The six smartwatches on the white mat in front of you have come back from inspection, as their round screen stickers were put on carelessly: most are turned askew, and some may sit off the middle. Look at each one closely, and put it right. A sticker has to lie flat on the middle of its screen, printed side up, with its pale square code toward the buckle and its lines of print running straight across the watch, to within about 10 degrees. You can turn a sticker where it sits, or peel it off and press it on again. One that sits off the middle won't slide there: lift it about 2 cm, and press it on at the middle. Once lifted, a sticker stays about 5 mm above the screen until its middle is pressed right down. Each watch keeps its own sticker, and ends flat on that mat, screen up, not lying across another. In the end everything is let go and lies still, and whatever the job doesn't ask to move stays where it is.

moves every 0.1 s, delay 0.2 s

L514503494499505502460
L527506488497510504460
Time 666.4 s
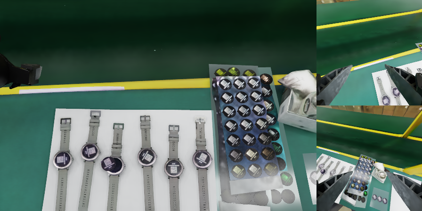C569 R575629315482581556595500530082e624575210 L428663336515582555597498477082e389606230

L534506487496512504470
L534505488497512504489e503502514
L535505488498513504500e501492516
L532504487497512505500
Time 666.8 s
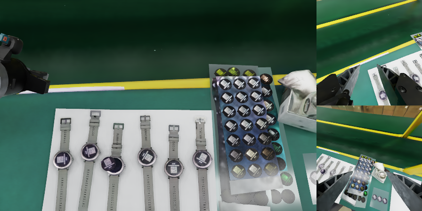C569 R575629315482581556595500530082e624575210 L438665332517586548594502465041e390608233

L531504488497512505500
L533505488498513505500
L532505488498512505500
L532506488497512505500
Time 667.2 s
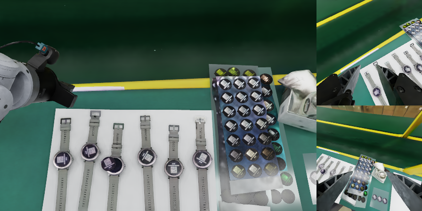C569 R575629315482581556595500530082e624575210 L453669326519590540584506447039e391604241

L533506488497513505500
L532506488497512505500
L532507488497512505500
L533509488497513505500
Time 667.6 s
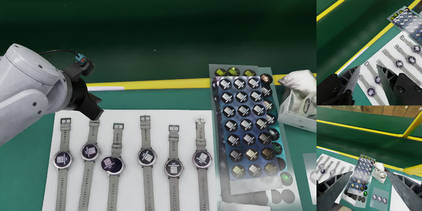C569 R575629315482581556595500530082e624575210 L464672322519592533575508435039e394600251

L532509488497512505500
L531510488497512505500
L531511487497512505500
L531512487497512505500
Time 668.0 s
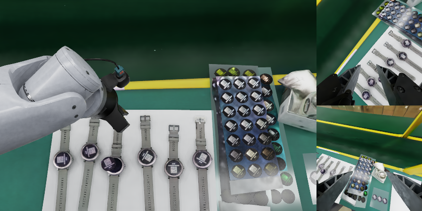C569 R575629315482581556595500530082e624575210 L479676316518595524561509421039e402596265

L531512487497513505500
L532513487497513505500e535489529
L531513488498512506500e538489528
L519507493499507504500
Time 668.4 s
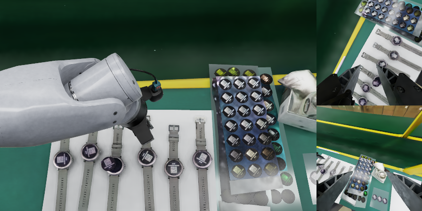C569 R575629315482581556595500530082e624575210 L491681311515597517547508412039e411594275

L519508493498507503500
L525512490497510504500
L531515486497512505500e545489520
L519509492498507503500e533484514
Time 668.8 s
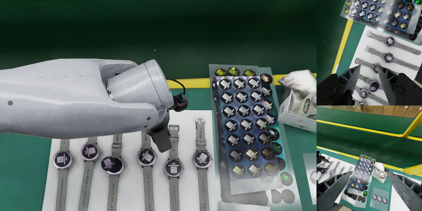C569 R575629315482581556595500530082e624575210 L502685307511599511533507406039e425591284

L518508494499508503500
L524513491498510505500
L529515487497511505500e548495509
L520510491498507503500e538488506
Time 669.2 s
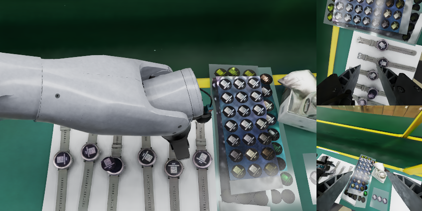C569 R575629315482581556595500530082e624575210 L511690303507600506520505402039e439588289

L514507496500506503500
L514508496499506503500
L515508494498506502500e531491500
L511507495499504502500e530487499
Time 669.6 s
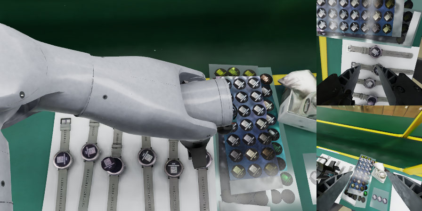C569 R575629315482581556595500530082e624575210 L518693301504600503512503401039e451586292

L507504499501504503500
L507503498500503502500
L506503499500502501500
L505504498499502501500e521486496
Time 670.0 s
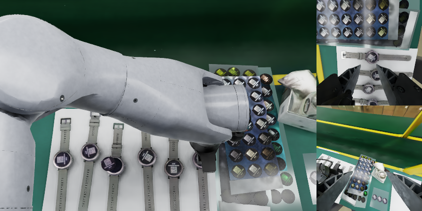C569 R575629315482581556595500530082e624575210 L523696299502600501505501400039e462583292

L504503497e524482495
L502501503502503502500
L503502501
L504502499500502500500
